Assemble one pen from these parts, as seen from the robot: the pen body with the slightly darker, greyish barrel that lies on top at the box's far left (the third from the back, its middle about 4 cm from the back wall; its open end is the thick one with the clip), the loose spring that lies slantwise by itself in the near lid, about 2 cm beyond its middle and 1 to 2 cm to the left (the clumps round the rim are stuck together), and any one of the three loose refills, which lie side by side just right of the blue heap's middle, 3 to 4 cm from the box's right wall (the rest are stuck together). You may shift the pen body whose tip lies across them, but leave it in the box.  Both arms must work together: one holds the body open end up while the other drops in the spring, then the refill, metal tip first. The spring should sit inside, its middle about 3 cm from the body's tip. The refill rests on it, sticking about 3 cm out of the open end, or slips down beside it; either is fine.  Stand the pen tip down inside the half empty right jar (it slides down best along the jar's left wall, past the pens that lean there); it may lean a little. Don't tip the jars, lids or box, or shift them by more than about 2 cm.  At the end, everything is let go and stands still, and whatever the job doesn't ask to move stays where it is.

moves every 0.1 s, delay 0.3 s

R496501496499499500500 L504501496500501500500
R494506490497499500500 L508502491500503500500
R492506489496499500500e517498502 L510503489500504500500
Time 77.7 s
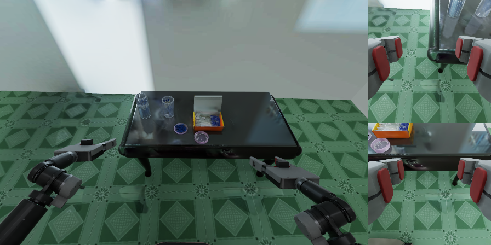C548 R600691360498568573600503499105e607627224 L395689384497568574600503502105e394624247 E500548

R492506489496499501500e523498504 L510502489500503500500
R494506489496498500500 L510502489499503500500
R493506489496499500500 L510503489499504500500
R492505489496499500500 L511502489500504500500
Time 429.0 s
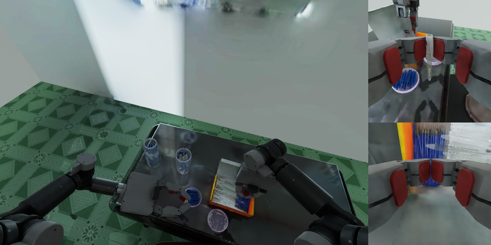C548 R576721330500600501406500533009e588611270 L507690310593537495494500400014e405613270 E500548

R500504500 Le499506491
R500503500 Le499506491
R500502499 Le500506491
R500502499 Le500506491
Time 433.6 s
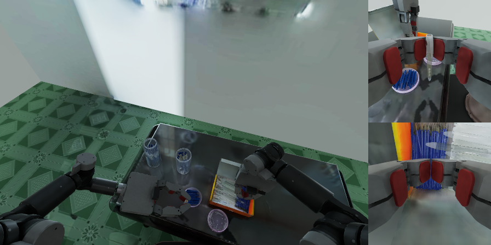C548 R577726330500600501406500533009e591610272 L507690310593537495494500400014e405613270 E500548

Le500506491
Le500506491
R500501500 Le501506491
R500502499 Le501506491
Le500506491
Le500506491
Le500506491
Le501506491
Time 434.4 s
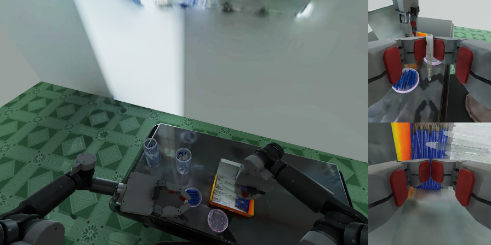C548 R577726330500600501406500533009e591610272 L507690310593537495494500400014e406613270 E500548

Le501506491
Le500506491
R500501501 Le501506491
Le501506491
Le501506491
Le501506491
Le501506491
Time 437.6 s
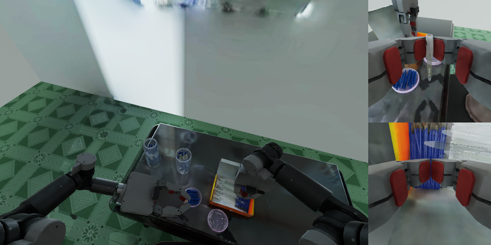C548 R576726330500600501406500533009e591609273 L507690309593537495494500400014e406613270 E500548

Le501506491
Le501506491
R499501500 Le502506491
R498501500 Le502506491
Le501506491
Le501506491
Le501506491
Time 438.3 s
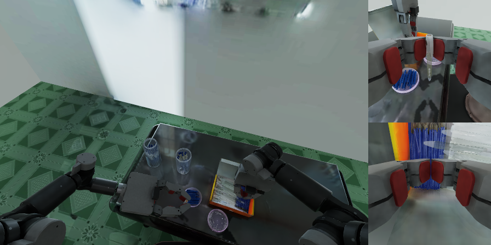C548 R576726331500600501406500533009e591609273 L507690310593537495494500400014e406613270 E500548

Le501506491
Le501506491
Le501506491
R500500501 Le502506491
R499500501 Le502506491
Le501506491
Le501506491
Le501506491
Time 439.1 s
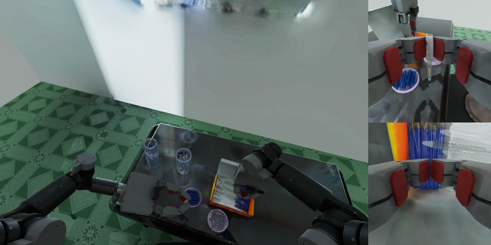C548 R576726331500600501406500533009e591609273 L507690310593537495494500400014e406613270 E500548

Le501506491
Le501506491
Le501506491
Le502506491
R499500500 Le502506491
Le501506491
Le501506491
Le501506491
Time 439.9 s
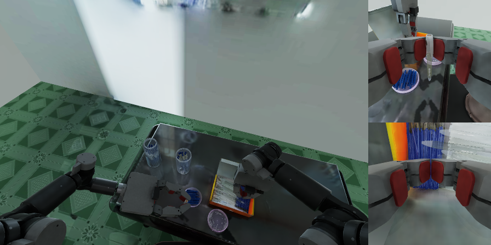C548 R576726331500600501406500533009e590609273 L507690310593537495494500400014e407613270 E500548

Le501506491
Le501506491
Le502506491
Le502506491
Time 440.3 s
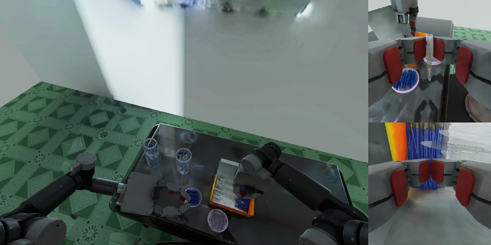C548 R575726331500600501406500533009e590609273 L507690310593537495494500400014e407613270 E500548

R499500501 Le501506491
R500500500 Le501506491
R501500499 Le502506491
R502501499 Le502506491
R502501500 Le501506491
R503500500 Le501506491
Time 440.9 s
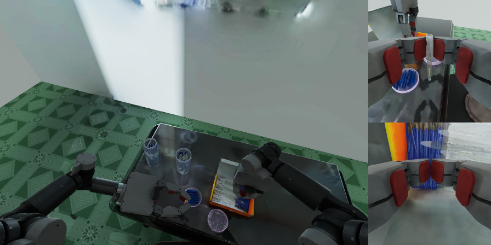C548 R575726331500600501406500533009e590609273 L507690310593537495494500400014e407613270 E500548

R503500499 Le501506491
R502500499 Le501506491
R502500499 Le501506491
R502500499 Le502506491
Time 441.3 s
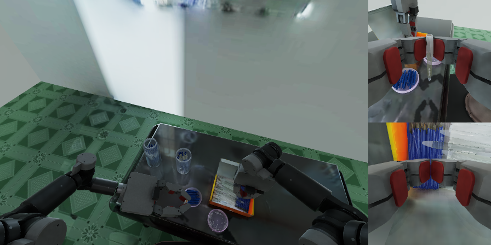C548 R576726331500600501406500533009e591609273 L507690309593537495494500400014e407613270 E500548

R502501500 Le502506491
Le501506491
Le501506491
Le501506491
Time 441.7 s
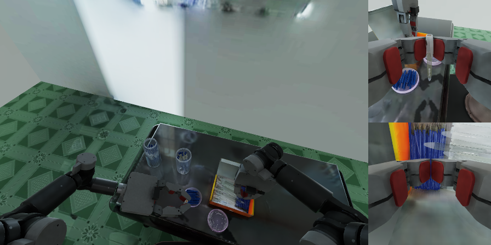C548 R576726330500600501406500533009e591610272 L507690310593537495494500400014e407613270 E500548

Le501506491
Le501506491
R499498500 Le502506491
R499497500 Le502506491
R499499500 Le502506491
R498500501 Le501506491
R497500501 Le501506491
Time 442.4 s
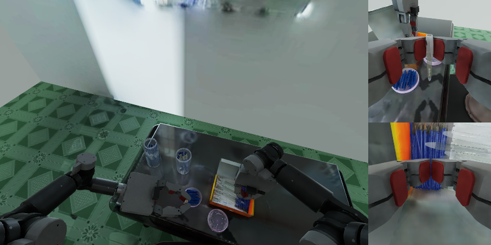C548 R577726330500600501406500533009e591610272 L507690310593537495494500400014e407613270 E500548

R497500501 Le501506491
R497500501 Le502506491
R497500501 Le502506491
Le501506491
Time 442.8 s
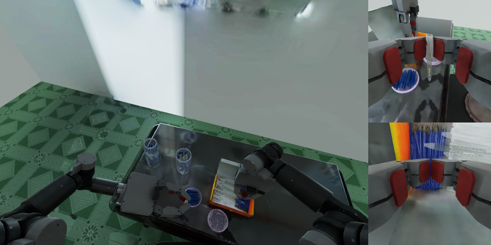C548 R576726330500600501406500533009e591610272 L507690309593537495494500400014e407613270 E500548

R499501500 Le501506491
R499502500 Le501506491
R499502500 Le501506491
Le502506491
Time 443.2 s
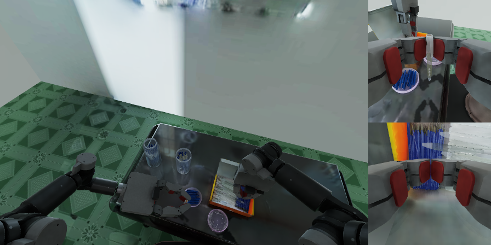C548 R576726330500600501406500533009e590609273 L507690310593537495494500400014e407613270 E500548

Le502506491
Le501506491
Le501506491
Le501506491
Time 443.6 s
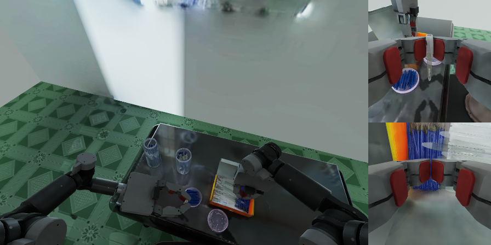C548 R575727330500600501406500533009e590609273 L507690310593537495494500400014e407613270 E500548

Le501506491
R500501500 Le502506491
Le502506491
Le502506491
Le502506491
Le501506491
Le501506491
Le501506491
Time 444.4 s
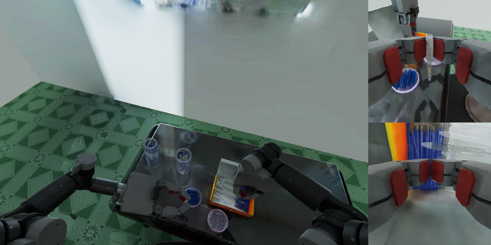C548 R575727330500600501406500533009e590609273 L507690310593537495494500400014e407613270 E500548

Le502506491
Le502506491
Le501506491
Le501506491
Le501506491
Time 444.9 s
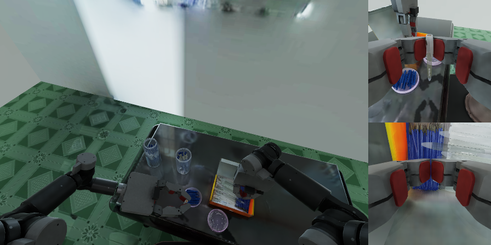C548 R575727330500600501406500533009e590609273 L507690310593537495494500400014e407612270 E500548

Le502506491
R502501500 Le502506491
R502500500 Le502506491
R502500499 Le501506491
R502501499 Le501506491
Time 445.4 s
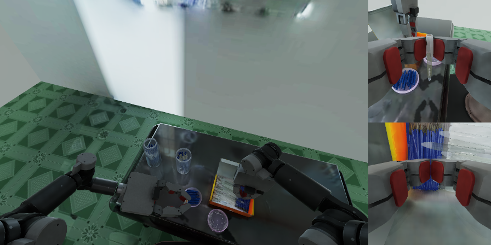C548 R575727330500600501406500533009e590609273 L507690310593537495494500400014e407612270 E500548

R502501499 Le502506491
Le502506491
R502500499 Le501506491
R502500499 Le501506491
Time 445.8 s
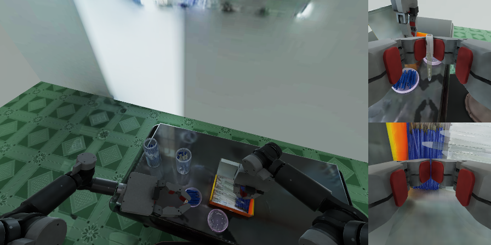C548 R576727330500600501406500533009e591609273 L507690310593537495494500400014e407612270 E500548

R502500500 Le502506491
R502500499 Le502506491
R502500499 Le501506491
Le501506491
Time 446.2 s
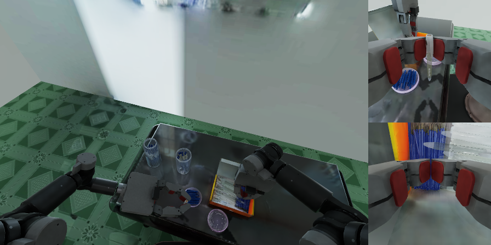C548 R576726330500600501406500533009e591610272 L507690310593537495494500400014e407612270 E500548

Le501506491
Le502506491
Le502506491
Le501506491
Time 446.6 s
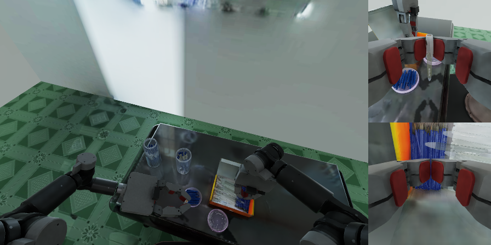C548 R577726330500600501406500533009e591610272 L507690309593537495494500400014e407612270 E500548

Le501506491
Le502506491
Le502506491
Le501506491
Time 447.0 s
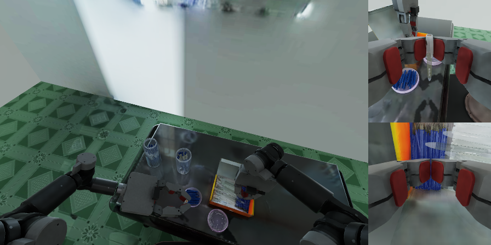C548 R577726330500600501406500533009e591610272 L507690309593537495494500400014e407612270 E500548

Le501506491
Le502506491
Le502506491
Le501506491
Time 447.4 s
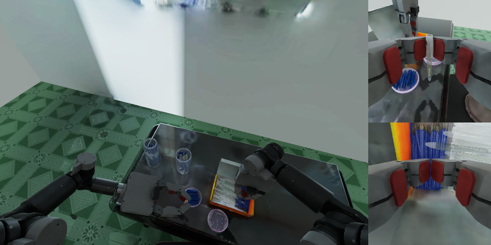C548 R577726330500600501406500533009e591610272 L507690309593537495494500400014e407612270 E500548

R500499500 Le502506491
R500497500 Le503506491
R499498501 Le502506491
R498500501 Le502506491
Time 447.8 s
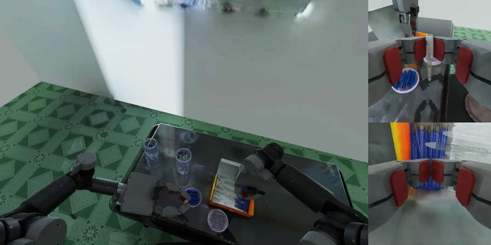C548 R577726330500600501406500533009e591610272 L507690310593537495494500400014e407612270 E500548

R497501501 Le501506491
R497500501 Le501506491
R498500501 Le502506491
R498500501 Le502506491
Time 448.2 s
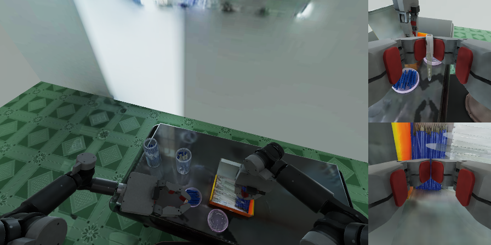C548 R577726329500600501406500533009e591610272 L507690310593537495494500400014e407612270 E500548

R498500500 Le502506491
R499501500 Le502506491
R499502500 Le501506491
R499502500 Le501506491
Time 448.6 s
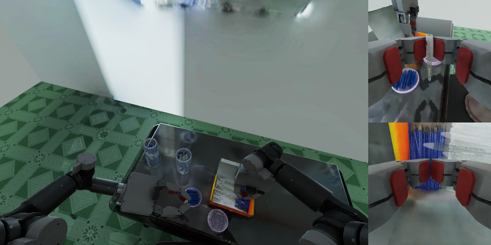C548 R576726330500600501406500533009e591609273 L507690310593537495494500400014e407612270 E500548

Le502506491
Le502506491
Le502506491
Le502506491
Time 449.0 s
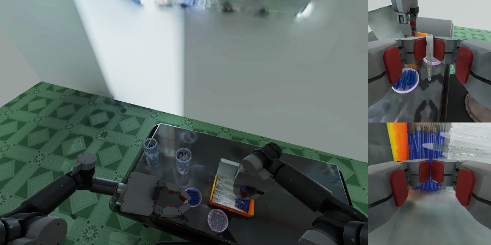C548 R576727330500600501406500533009e591609273 L507690309593537495494500400013e407612270 E500548

Le501506491
Le501506491
Le502506491
Le502506491
R500501500 Le503506491
R500502500 Le503506491
Le502506491
Le502506491
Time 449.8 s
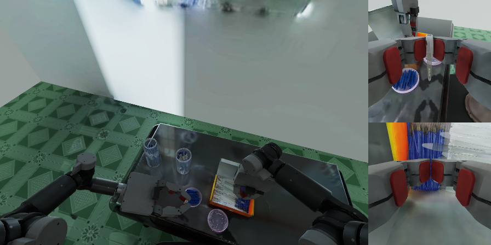C548 R576727330500600501406500533009e591609273 L507690310593537495494500400013e407612270 E500548

Le502506491
Le502506491
Le502506491
Le502506491
R501499500 Le503506491
R501498500 Le502506491
R501498500 Le502506491
R502500499 Le502506491
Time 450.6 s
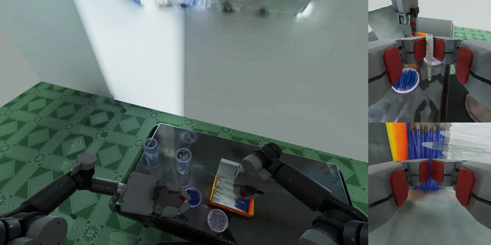C548 R576727330500600501406500533009e591609273 L507690310593537495494500400014e407612270 E500548

R502500499 Le502506491
R502500499 Le502506491
R502502500 Le502506491
R501503500 Le502506491
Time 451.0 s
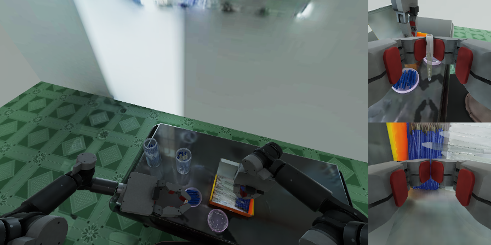C548 R576726330500600501406500533009e591609272 L507690309593537495494500400014e407612270 E500548

Le502506491
Le502506491
R500501500 Le502506491
Le502506491
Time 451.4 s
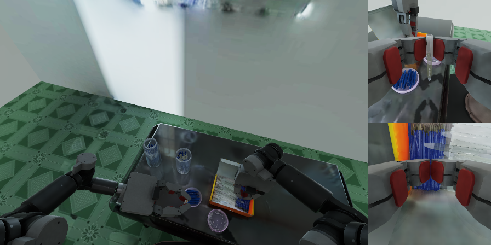C548 R576727330500600501406500533009e591610272 L507690309593537495494500400014e407612270 E500548

Le502506491
Le502506491
Le502506491
Le502506491
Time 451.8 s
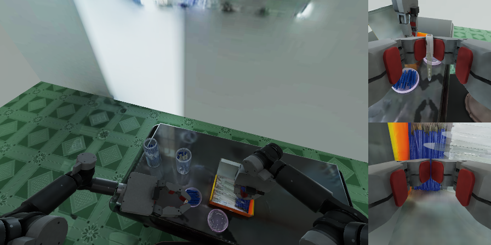C548 R576727330500600501406500533009e591610272 L507690309593537495494500400014e407612270 E500548

Le502506491
R499500501500495500500 Le503506491
R499501500500490500500 Le503506491
R500501500500489500500 Le502506491
R500500500500489500500 Le502506491
R500500501500494500500 Le502506491
Le502506491
Le502506491
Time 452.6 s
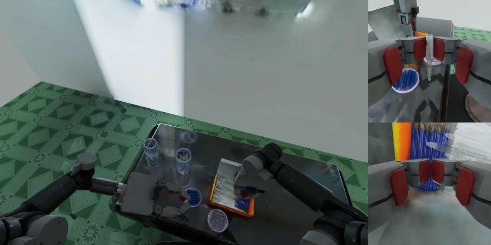C548 R576727330500600501402500518009e592609273 L507690310593537495494500400014e408612270 E500548

Le502506491
Le502506491
Le502506491
R500500500500495500500 Le503506491
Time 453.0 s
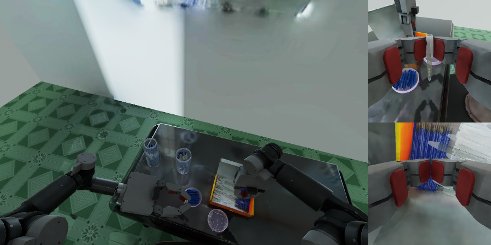C548 R576727330500600501401500516009e592609273 L507690309593537495494500400014e408612270 E500548

R499499500500490500500 Le503506491
R499500500500488500500 Le502506491
R500500501500488500500 Le502506491
R501500501500494500500 Le502506491
Le502506491
Le502506491
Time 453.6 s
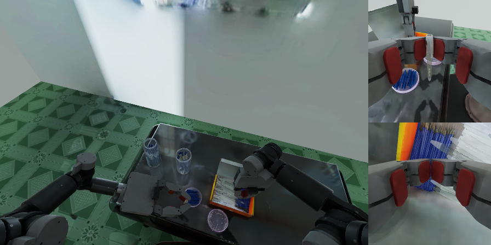C548 R576727330500600501400500500009e592609273 L507690310593537495494500400014e408612270 E500548

Le502506491
Le503506491
Le503506491
Le502506491
Le502506491
Le502506491
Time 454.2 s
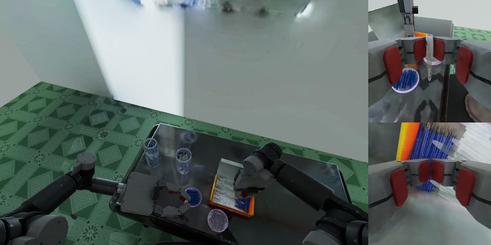C548 R576727330500600501400500499009e593609274 L507690310593537495494500400014e408612270 E500548

R499500500500495500500 Le503506491
R499500501500490500500 Le503506491
R500500501500489500500 Le503506491
R500500502501489500500 Le502506491
R500500501500494500500 Le502506491
Le502506491
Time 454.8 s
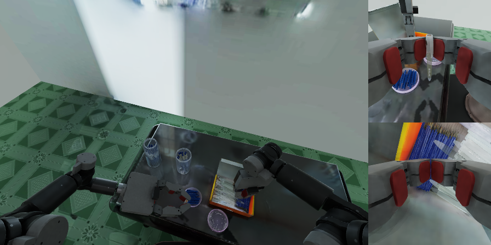C548 R576727330500600500401500487009e593609274 L507690310593537495494500400014e408612270 E500548

Le503506491
Le503506491
Le504506491
Le503506491
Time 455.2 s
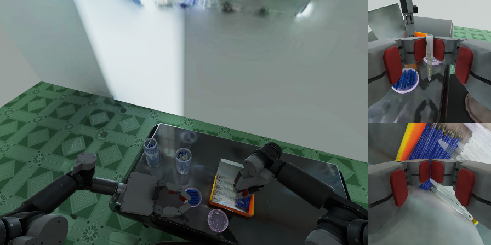C548 R576727331500600501402500482009e594609274 L507690309593537495494501400014e408612270 E500548

Le502506491
R499501500500495500500 Le503506491
R499501501500490500500 Le503506491
R499500501500488500500 Le504506491
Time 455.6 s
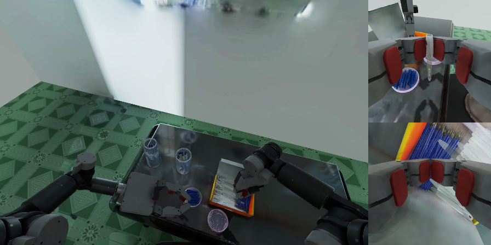C548 R576727331500600501402500482009e594608275 L507691310593538495494500400014e408612270 E500548

R499500502501489500500 Le505506491
R500500501501494500500 Le503506491
Le504506491
Le505506491
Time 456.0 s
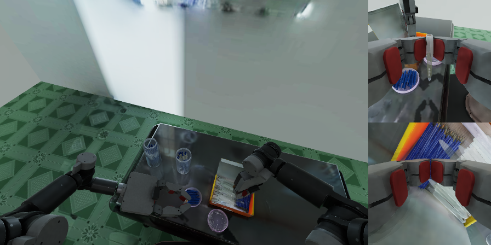C548 R575727331500600501406500466009e594608275 L507690310593537495494501400014e408612270 E500548

Le505506491
Le505506491
Le505506491
R501501499 Le503506490
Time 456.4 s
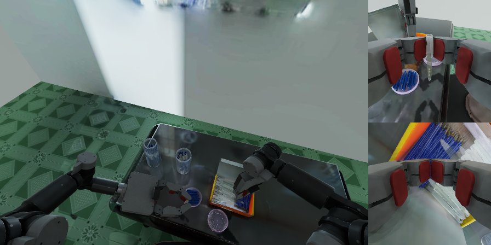C548 R575727331500600501406500465009e595609274 L507690309593537495494501400014e408612271 E500548

R501501498500498500500 Le503506490
R501501498 Le502506491
R501501498499498500500 Le502506491
Le502506491
Le502506491
Le502506491
